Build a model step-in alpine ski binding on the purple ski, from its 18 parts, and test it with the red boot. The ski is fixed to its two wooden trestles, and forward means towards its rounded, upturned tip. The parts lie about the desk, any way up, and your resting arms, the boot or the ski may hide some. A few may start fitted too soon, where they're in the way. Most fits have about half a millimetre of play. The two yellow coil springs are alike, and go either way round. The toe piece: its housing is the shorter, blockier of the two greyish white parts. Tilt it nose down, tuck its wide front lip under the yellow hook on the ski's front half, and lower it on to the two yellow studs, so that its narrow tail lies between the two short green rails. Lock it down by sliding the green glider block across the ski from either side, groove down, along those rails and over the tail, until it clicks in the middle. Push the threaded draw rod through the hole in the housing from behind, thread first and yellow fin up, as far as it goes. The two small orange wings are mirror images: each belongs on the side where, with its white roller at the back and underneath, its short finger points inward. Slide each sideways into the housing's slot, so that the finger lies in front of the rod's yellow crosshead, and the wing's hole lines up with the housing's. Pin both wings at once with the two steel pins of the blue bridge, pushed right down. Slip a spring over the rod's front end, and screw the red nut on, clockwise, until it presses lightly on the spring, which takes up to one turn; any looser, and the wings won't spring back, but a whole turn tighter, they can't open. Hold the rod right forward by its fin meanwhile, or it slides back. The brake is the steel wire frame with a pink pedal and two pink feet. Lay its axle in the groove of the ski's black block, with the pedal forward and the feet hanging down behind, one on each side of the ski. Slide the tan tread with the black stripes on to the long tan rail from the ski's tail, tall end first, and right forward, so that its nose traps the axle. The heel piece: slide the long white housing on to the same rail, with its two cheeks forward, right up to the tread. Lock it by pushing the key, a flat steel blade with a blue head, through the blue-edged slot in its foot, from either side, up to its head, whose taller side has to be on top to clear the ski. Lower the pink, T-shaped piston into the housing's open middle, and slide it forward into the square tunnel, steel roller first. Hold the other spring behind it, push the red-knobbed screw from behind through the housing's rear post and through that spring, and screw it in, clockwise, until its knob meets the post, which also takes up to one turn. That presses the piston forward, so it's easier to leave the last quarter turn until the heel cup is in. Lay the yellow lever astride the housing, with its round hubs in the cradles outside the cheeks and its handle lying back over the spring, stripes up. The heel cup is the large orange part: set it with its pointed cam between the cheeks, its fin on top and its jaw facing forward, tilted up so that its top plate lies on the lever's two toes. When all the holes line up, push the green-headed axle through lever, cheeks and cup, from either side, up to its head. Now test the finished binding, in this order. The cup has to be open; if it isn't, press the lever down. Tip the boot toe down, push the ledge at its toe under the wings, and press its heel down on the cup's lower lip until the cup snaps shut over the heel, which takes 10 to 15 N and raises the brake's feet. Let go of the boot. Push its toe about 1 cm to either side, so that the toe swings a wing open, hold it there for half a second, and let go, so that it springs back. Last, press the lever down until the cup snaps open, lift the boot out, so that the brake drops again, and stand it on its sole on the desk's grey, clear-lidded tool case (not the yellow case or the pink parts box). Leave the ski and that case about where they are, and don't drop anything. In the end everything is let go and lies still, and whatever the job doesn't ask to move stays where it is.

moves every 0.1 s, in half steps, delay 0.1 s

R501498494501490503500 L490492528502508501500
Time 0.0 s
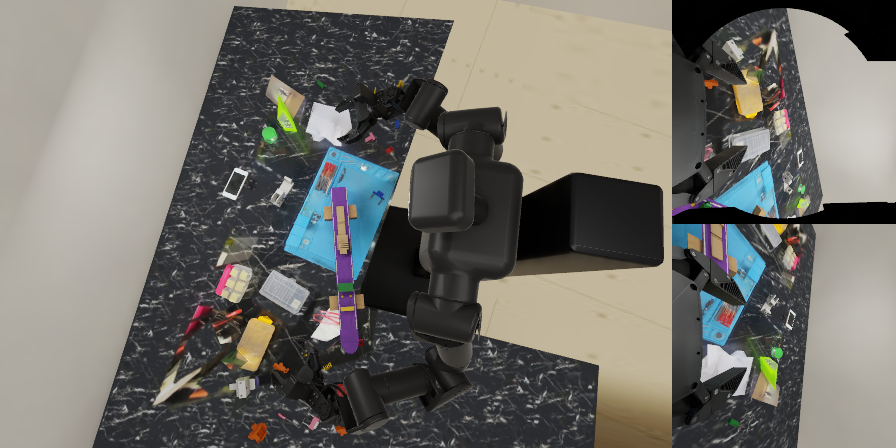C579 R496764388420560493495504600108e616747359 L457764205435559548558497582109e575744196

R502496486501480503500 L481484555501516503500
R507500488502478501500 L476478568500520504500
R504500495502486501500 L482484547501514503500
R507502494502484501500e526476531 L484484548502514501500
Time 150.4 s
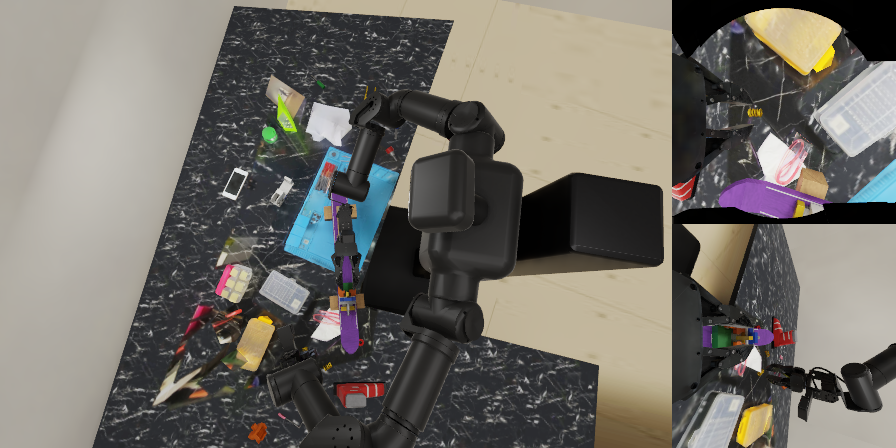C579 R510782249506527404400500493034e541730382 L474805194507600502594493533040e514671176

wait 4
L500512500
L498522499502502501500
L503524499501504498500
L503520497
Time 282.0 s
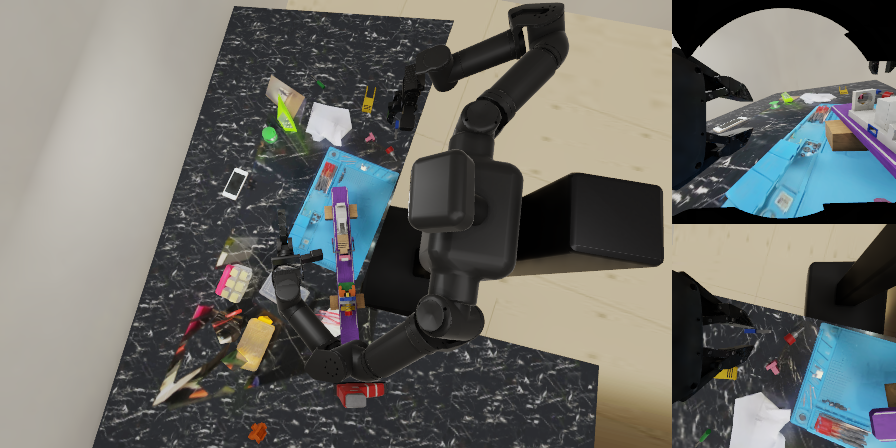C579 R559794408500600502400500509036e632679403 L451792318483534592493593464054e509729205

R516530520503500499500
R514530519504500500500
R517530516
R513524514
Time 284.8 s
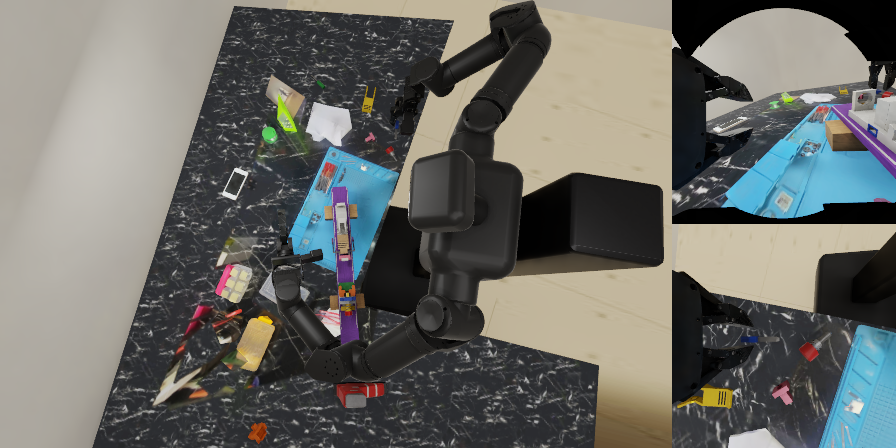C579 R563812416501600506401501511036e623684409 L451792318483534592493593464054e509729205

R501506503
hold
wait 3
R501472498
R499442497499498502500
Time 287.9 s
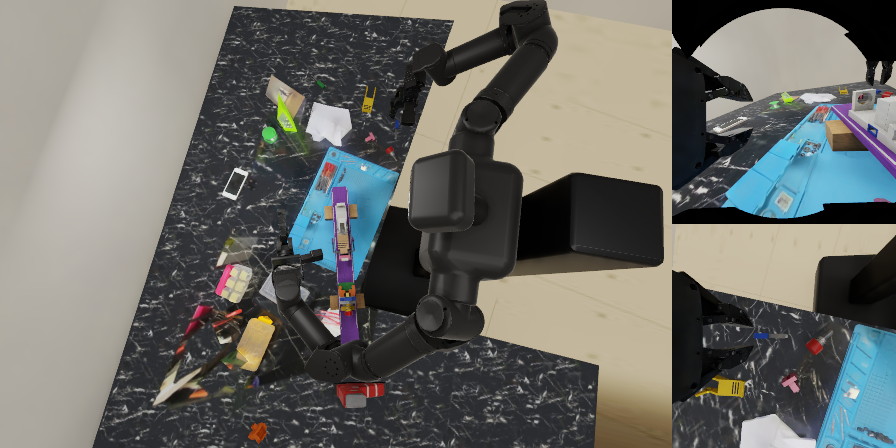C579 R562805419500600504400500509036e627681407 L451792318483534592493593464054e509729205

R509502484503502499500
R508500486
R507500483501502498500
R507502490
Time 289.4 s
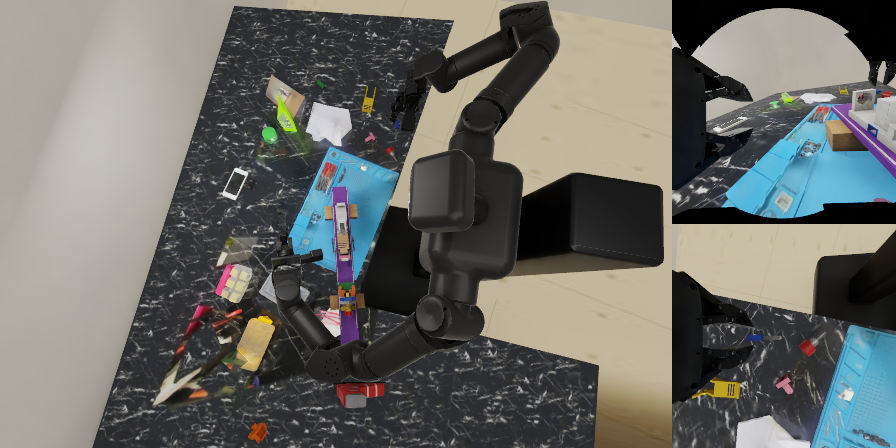C579 R563805416501600505401500511036e628681406 L451792318483534592493593464054e509729205

hold
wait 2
R502514501
R502524501
R502526501
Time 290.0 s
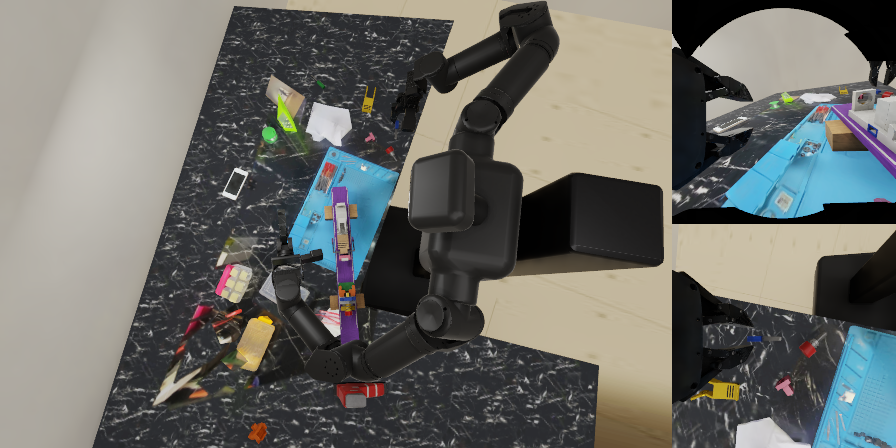C579 R564807416501600505401500511036e627682406 L451792318483534592493593464054e509729205

R497520501
R497518501
R497510501
R499508502
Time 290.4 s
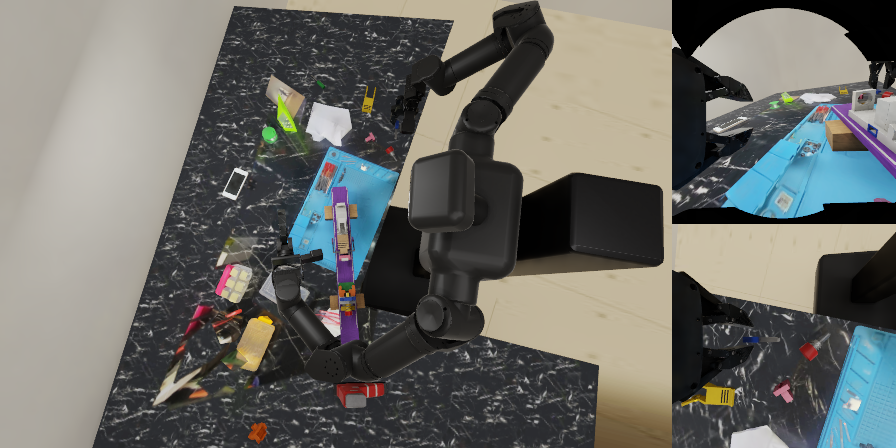C579 R564810416501600506401500511036e624683408 L451792318483534592493593464054e509729205

R497512501
R498514499
R498514499
R497510501
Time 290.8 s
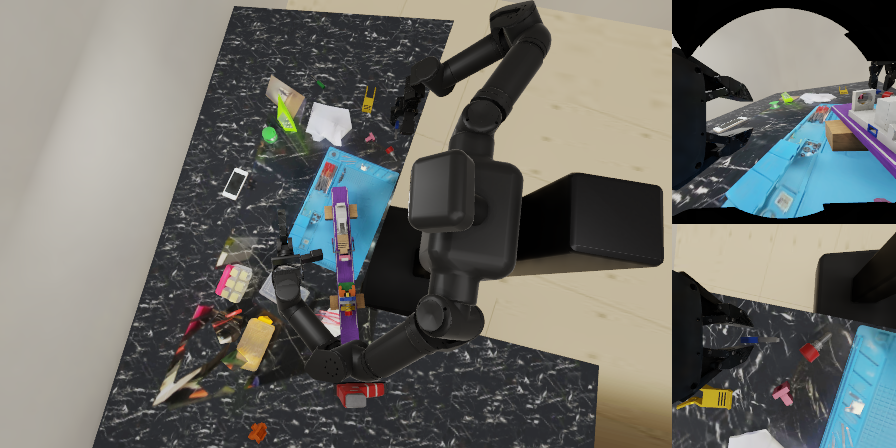C579 R564813416501600506401500511036e623684409 L451792318483534593493593464054e509729205

R497504501
hold
hold
R498482499
R498464499
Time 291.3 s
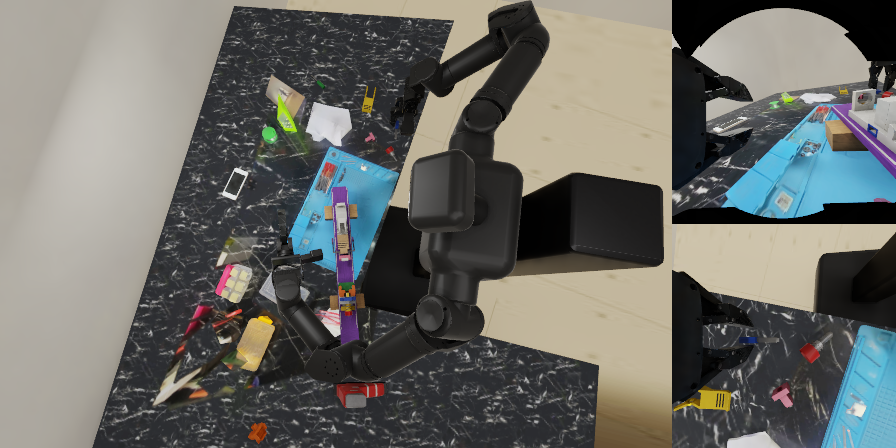C579 R564812416501600506401501511036e624683408 L451792318483534593493593464054e509729205

R495450507497498501500
R496446516493498501500
R496466514
R500488511
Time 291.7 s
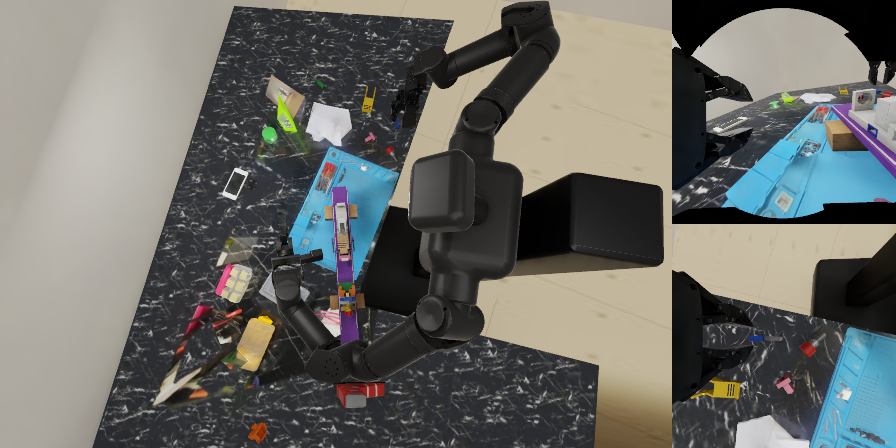C579 R563803418500600503401500510036e628681406 L451792318483534593493593464054e509729205

hold
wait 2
R502504496502500501500
R501508492
R503510488504500500500
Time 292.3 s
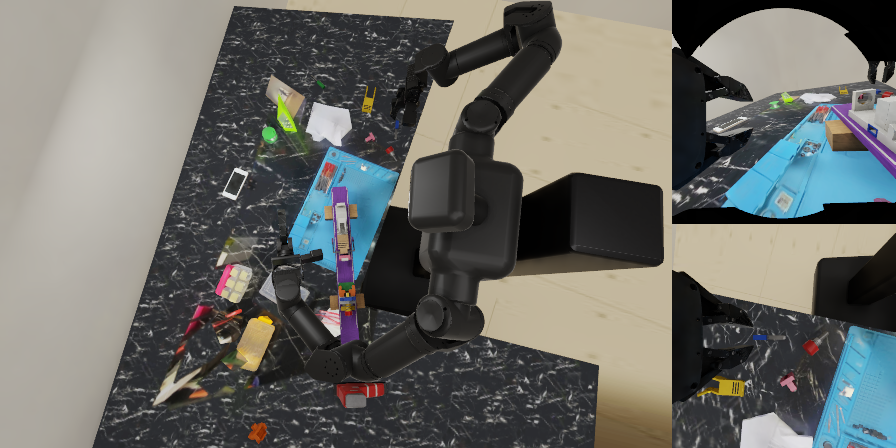C579 R563803417500600503401500510036e628681405 L451792318483534593493593464054e509729205

R502512490
R501510487
R501506494
R497502497
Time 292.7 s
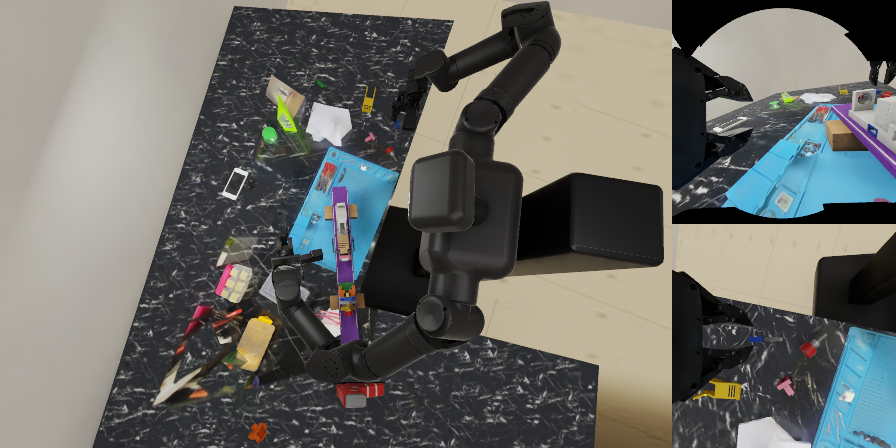C579 R564805416501600505401500511036e628681406 L451792318483534593493593464054e509729205

hold
hold
R498514499503500499500
R498524499
R497524497
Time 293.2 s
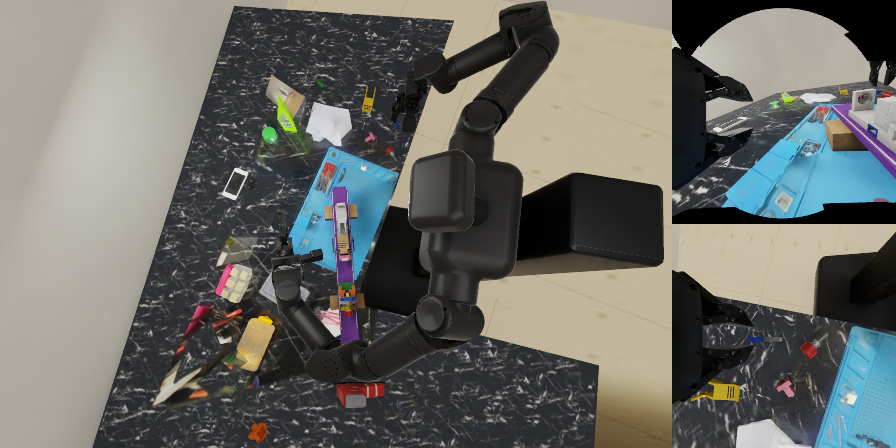C579 R564807415501600506401500511036e627682407 L451792318483534593493593464054e509729205

R499520502
R499516502
R499510502
R499508502
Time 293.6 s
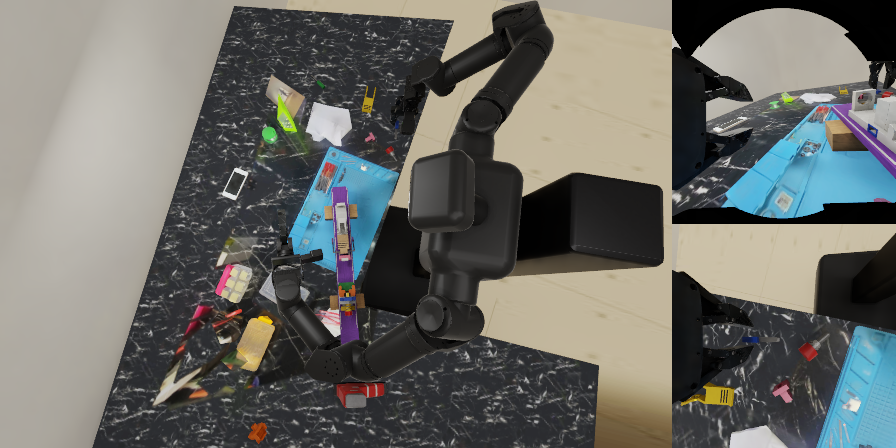C579 R564810415501600506401501510036e624683408 L451792318483534593493593464054e509729205

R498512504
R499514502
R499514502
R499508502
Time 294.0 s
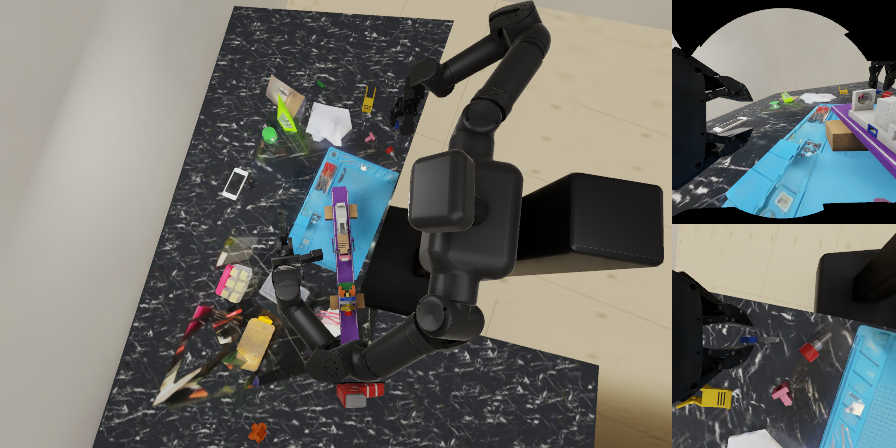C579 R564813416501600506401500510036e623684409 L451792318483534593493593464054e509729205

hold
hold
hold
R497482501
R498462499
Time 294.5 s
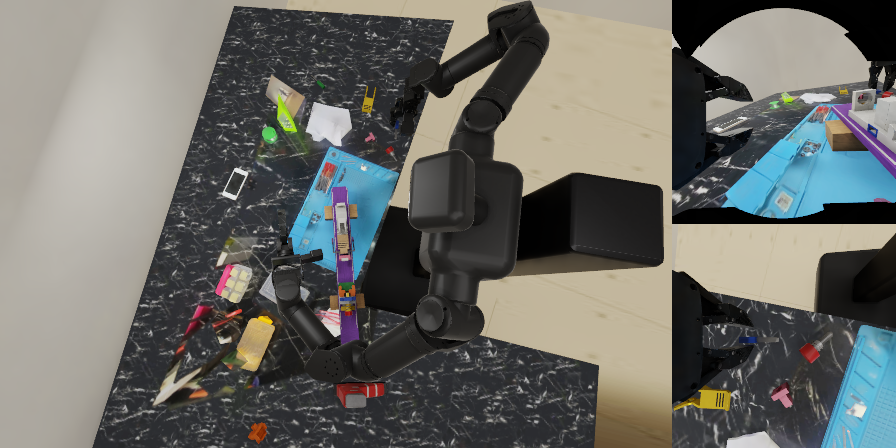C579 R564812416501600506401501511036e624683408 L451792318483534593493593464054e509729205

R497450507495496502500
R497446516492494503500
R500466522
R500488511
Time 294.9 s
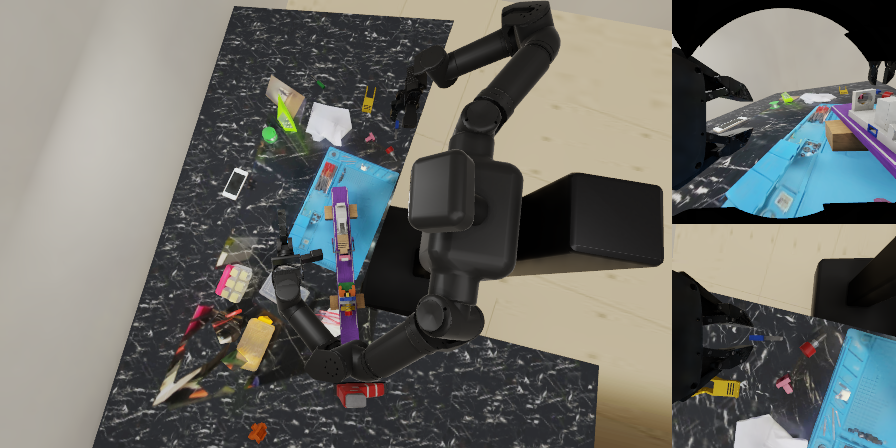C579 R563803418500600503400499508036e628681406 L451792318483534593493593464054e509729205

hold
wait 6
R502516494501502498500
R504530491503504497500
R501532487504504500500
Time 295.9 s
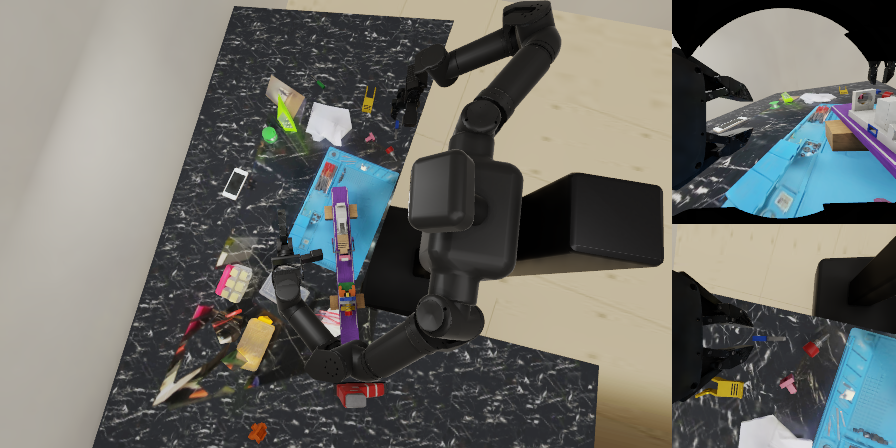C579 R564806417501600504401501510036e627681406 L451792318483534593493593464054e509729205

R498526490
R499518493503500499500
R498514499
R496514498
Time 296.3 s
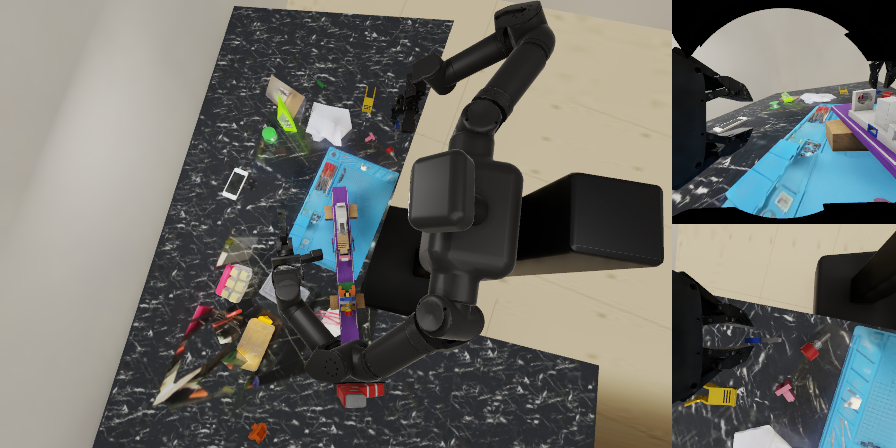C579 R564810416502600506401501511036e625683408 L451792318483534593493593464054e509729205

R497514501
R498514504
R498514504
R497512503
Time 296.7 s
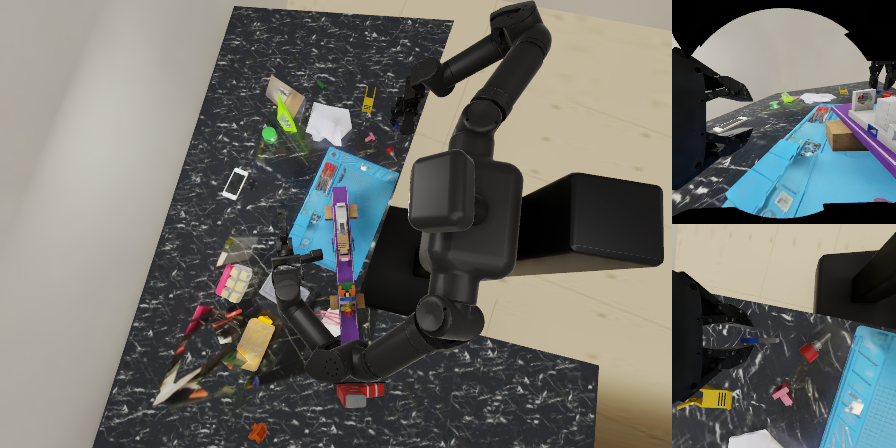C579 R564812416501600506401501511036e623684409 L451792318483534593493593464054e509729205

R497506503
R497502503
R498502504
R498502504
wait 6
R500500500500502500494
R500500500500502500494
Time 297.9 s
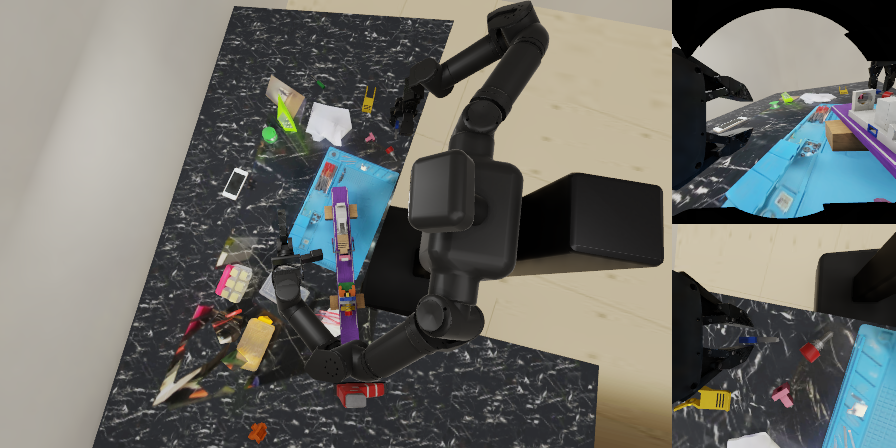C579 R564813416501600506401501512035e622684409 L451792318483534593493593464054e509729205

R500500500500500500488
R501500498500500500488
R501500498500500500488
R498500499500500500488
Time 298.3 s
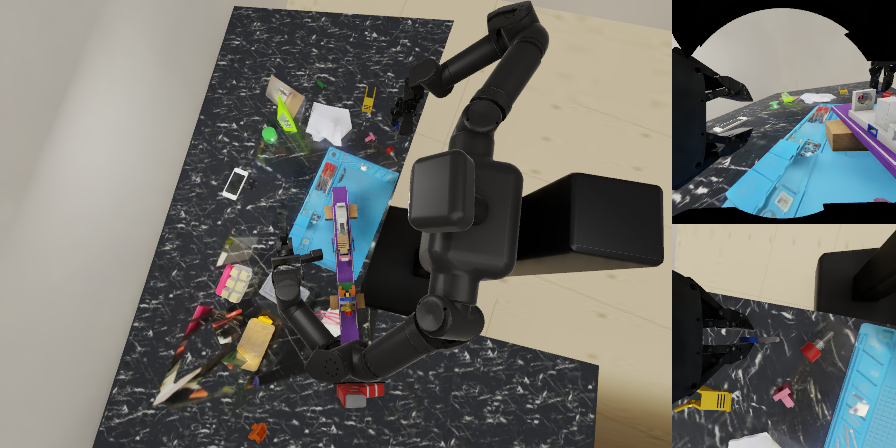C579 R564813416502600506401501512022e622684409 L451792318483534593493593464054e509729205

R498498499500498500488
R499498497500498500490
R501500498500500500492
R501500498500500500493
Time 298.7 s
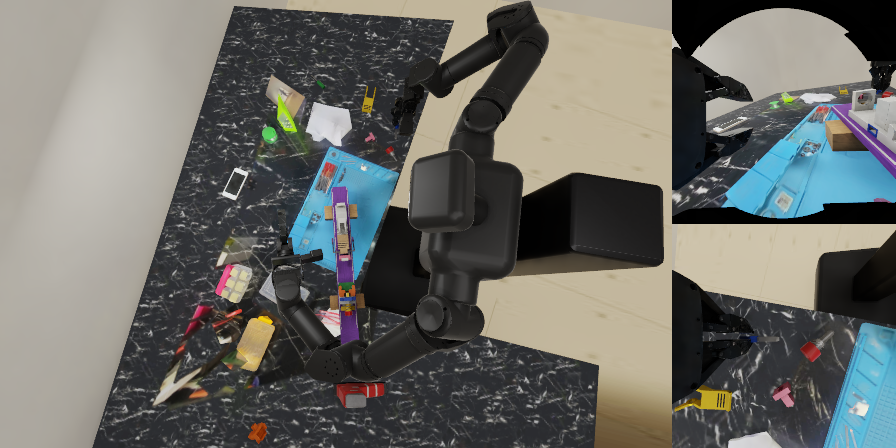C579 R564813416501600506401501512012e622684409 L451792318483534593493593464054e509729205

R501500498500500500495
R501500498500500500495
R501500498498500499504
hold
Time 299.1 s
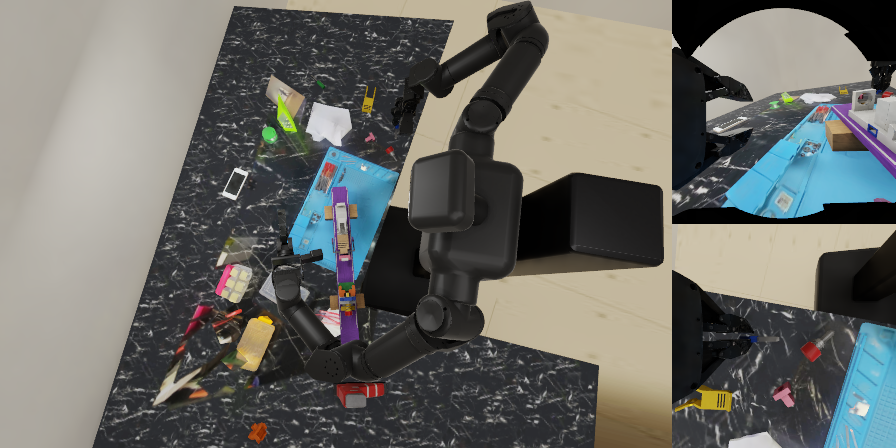C579 R564813416501600506401501512012e622684409 L451792318483534593493593464054e509729205

hold
hold
hold
R491464496500496500500
R481430494500494500500
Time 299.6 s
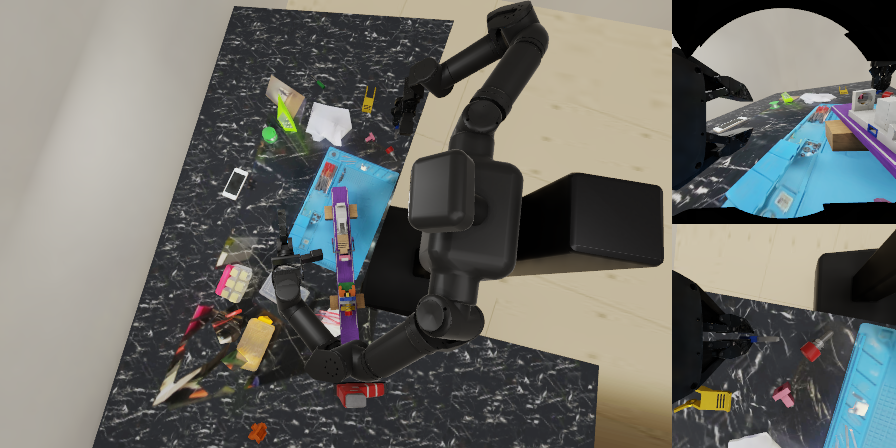C579 R564811416503600505401502511012e623684409 L451792318483534593493593464054e509729205

R447422491501486503500
R423430487501478503500
R407434478499472502500
R402436474499472502500
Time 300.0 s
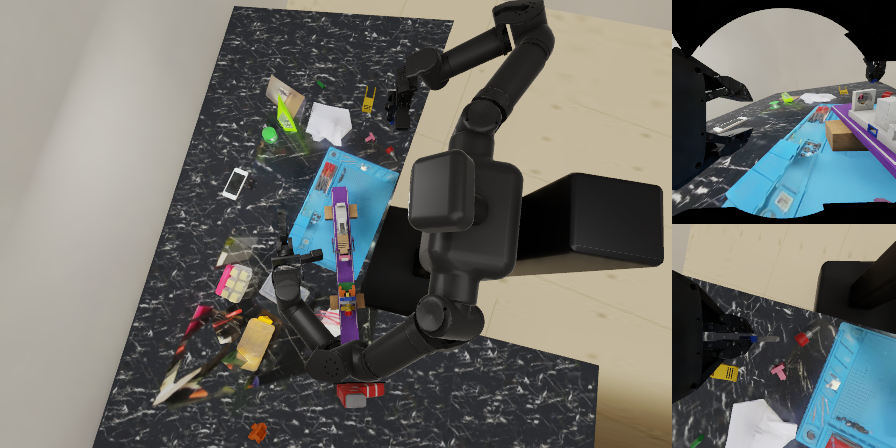C579 R551796412503600505400503498012e622682409 L451792318483534593493593464054e509729205

R414448472501474503500
R428462470499476502500
R437468464497476501500
R460480481499486502500
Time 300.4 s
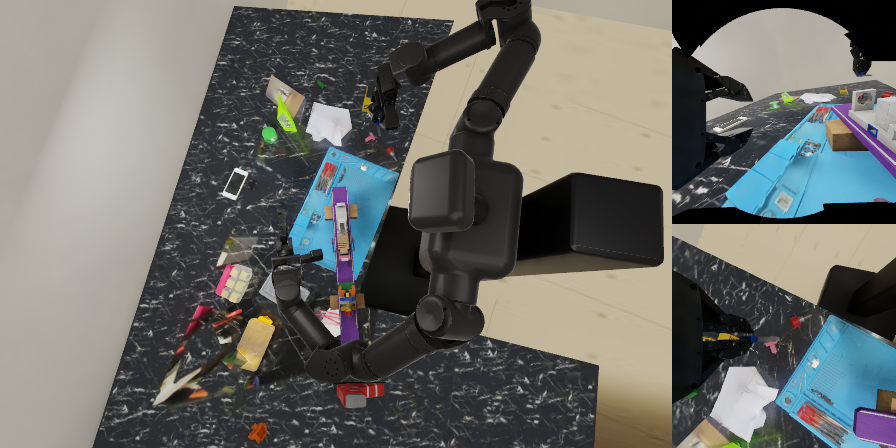C579 R537788406502600504402503480012e614683414 L451792318483534593493593464054e509729205

R463482480502486501500
R454480465500480500500
R439474454499474502500
R463484474500486500500
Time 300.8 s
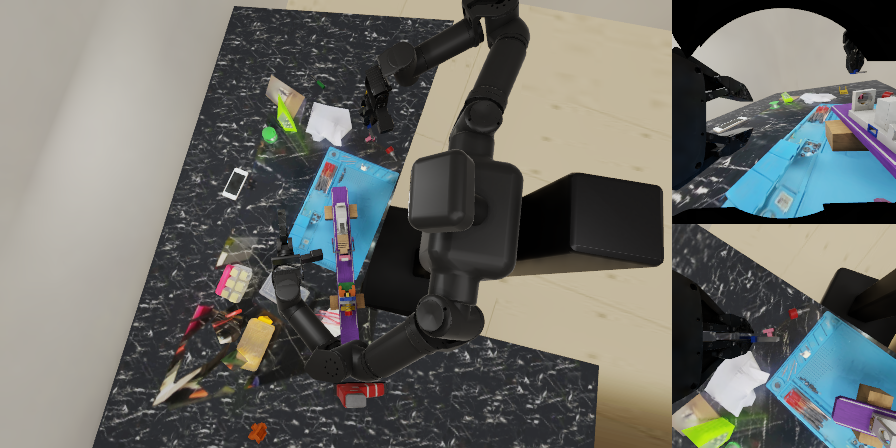C579 R528784400502600505406503467012e606684417 L451792318483534593493593464054e509729205

R465486470499486502500
R456484460498478499500
R446480453498474499500
R445482455499474502500
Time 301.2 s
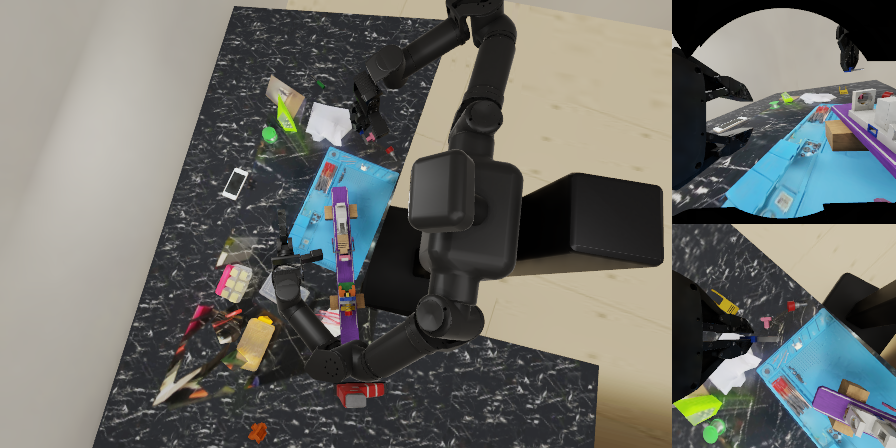C579 R520781392502600504411503455012e595684419 L451792318483534593493593464054e509729205

R448486449500474500500
R451486451500476500500
R450488448499474502500
R453490447500474500500
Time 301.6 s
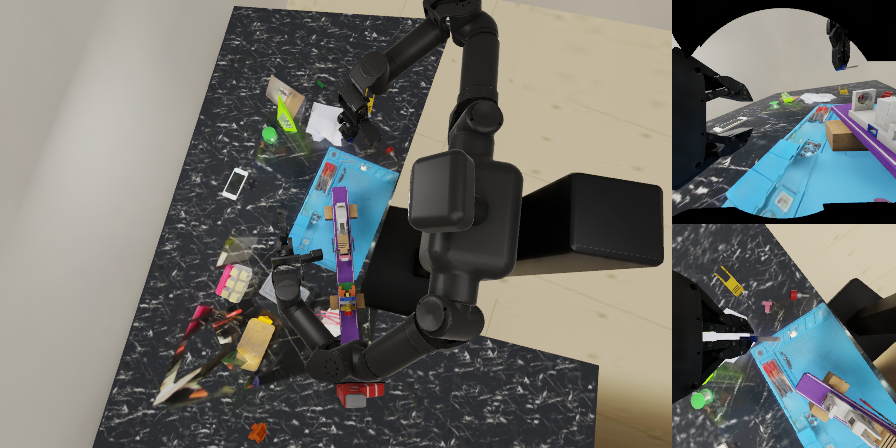C579 R510779382501600503421503439012e581684420 L451792318483534593493593464054e509729205

R455490448500476500500
R455492448498476499500
R456494444498474499500
R457494447500476500500
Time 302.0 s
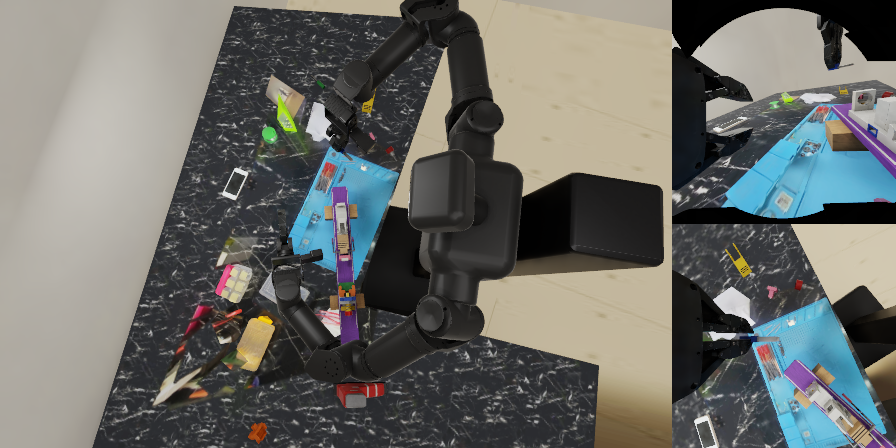C579 R502778371502600503433503426012e567683418 L451792318483534593493593464054e509729205

R459496443500476500500e427484478
R460498442500474500500e424484474
R463500445500474500500
R465504444498476499500
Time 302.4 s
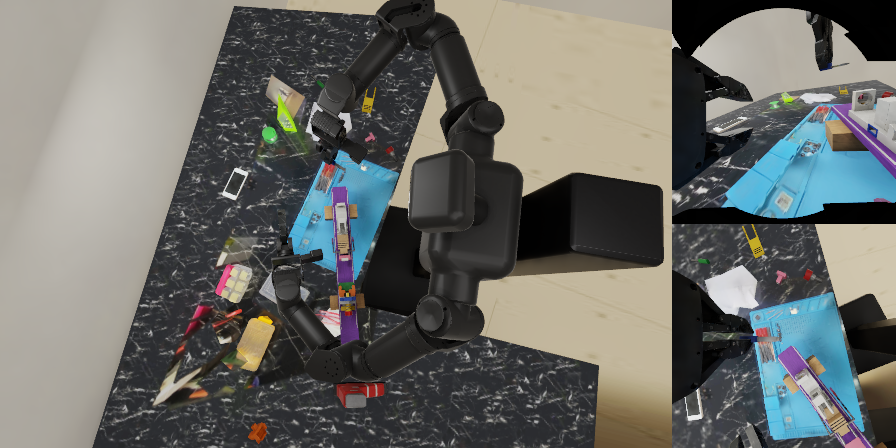C579 R494777359502600503448503415012e552682413 L451792318483534593493593464054e509729205

R465504439498476499500
R469506439498476499500
R470510437498476499500
R471512435498476499500
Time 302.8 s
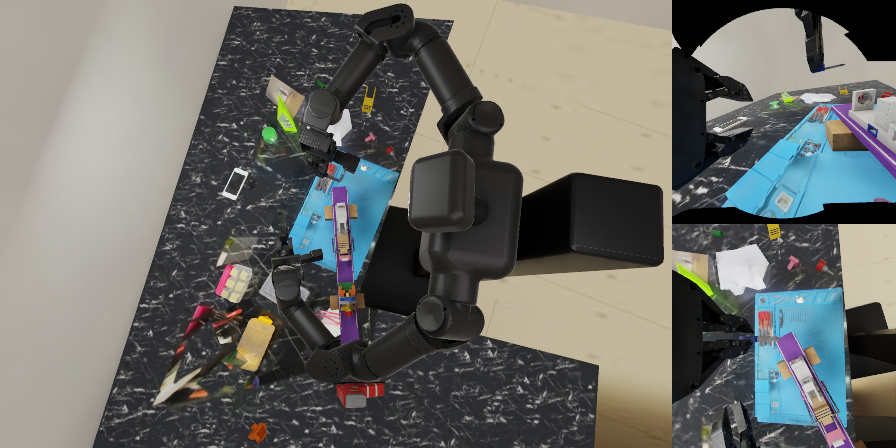C579 R487778347502600502464502407012e539682405 L451792318483534593493593464054e509729205

R474512434498476499500
R478518434500476500500
R482522434500476500500
R486524431498476499500
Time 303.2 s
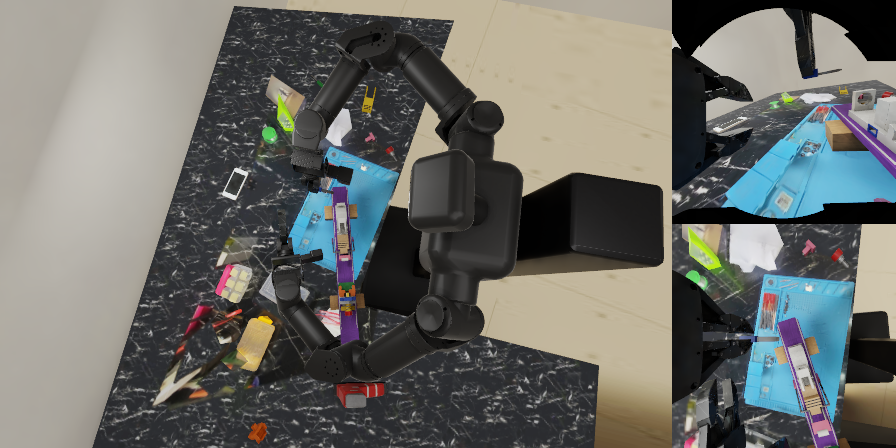C579 R483781333502600502481502402012e528683395 L451792318483534593493593464054e509729205

R489530434498480499500e453506441
R495534435498480499500e458510441
R500536439503480499500
R500522463501490498500
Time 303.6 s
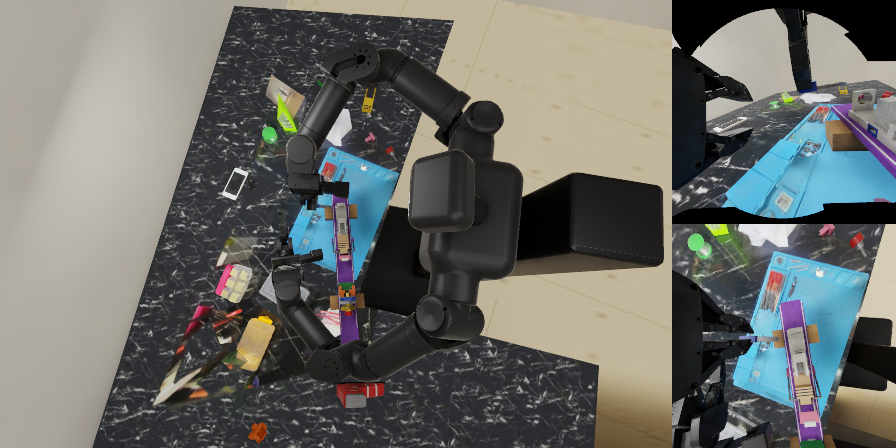C579 R481787320502600501495501400012e519685384 L451792318483534593493593464054e509729205

R506524466499490497500
R502530464500488500500
R509532458500488500500
R507526468500492500500
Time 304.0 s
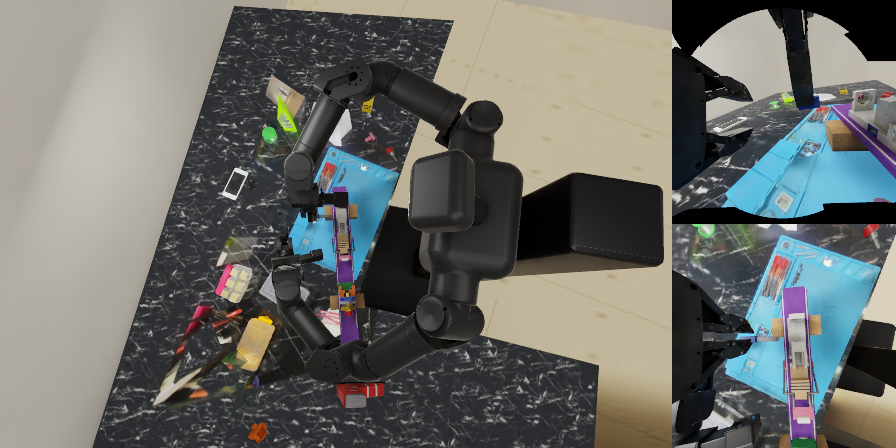C579 R482792312503600501503501400012e516688377 L451792318483534593493593464054e509729205

R504520476500492500500
R502514486
R505516493
R507518499
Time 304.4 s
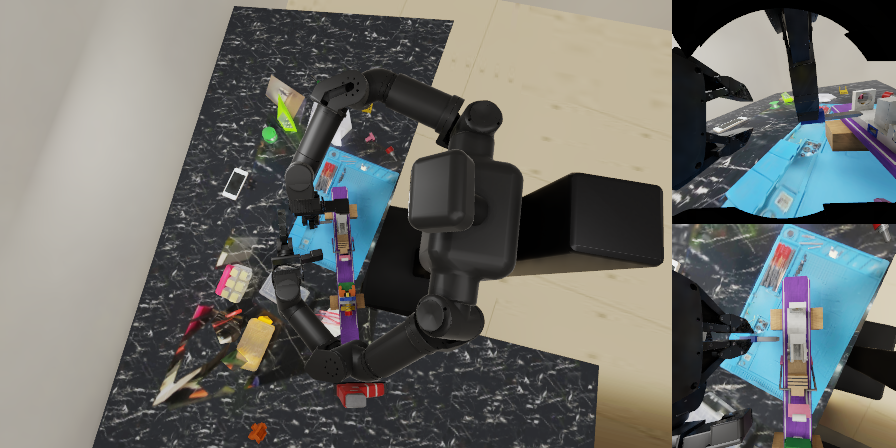C579 R482795309502600501506501400012e514690373 L451792318483534593493593464054e509729205

R509518499
R507516499
R507516499
R507516499
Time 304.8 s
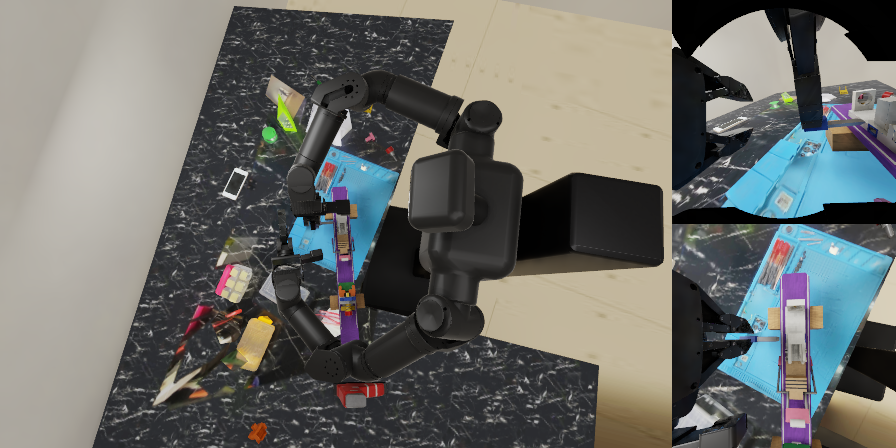C579 R483798309503600501506501400012e514692373 L451792318483534593493593464054e509729205

R505516498e504522502
R505510498e504518502
R505504498
hold
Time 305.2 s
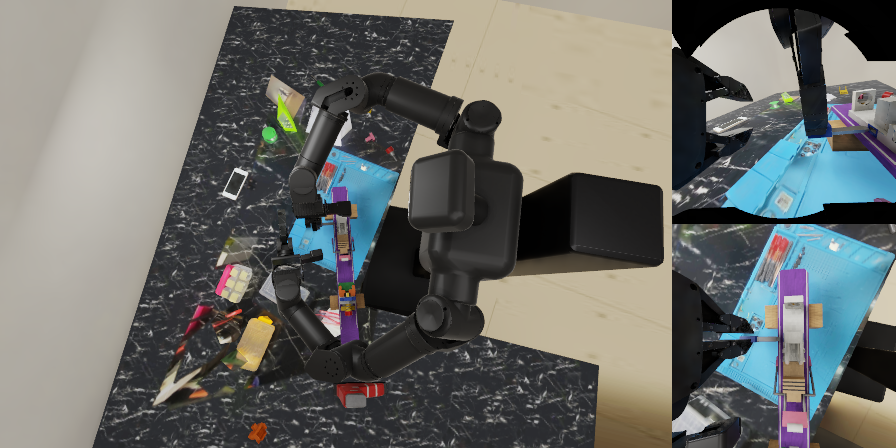C579 R484799308503600502506501400012e515694373 L451792318483534593493593464054e509729205

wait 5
R499504502499498502500
R500506504498498506500
R505504504
R508502501
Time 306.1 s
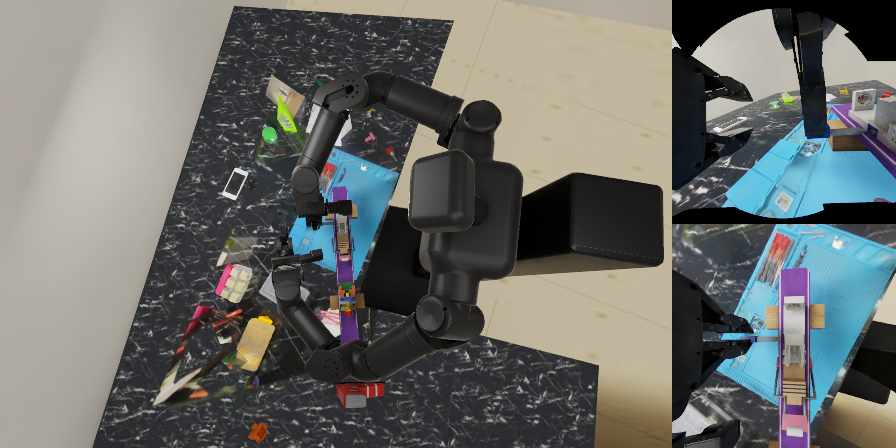C579 R484800309500600500507500400012e515694374 L451792318483534593493593464054e509729205

R509502499
R512502503
R512502503
R512502503
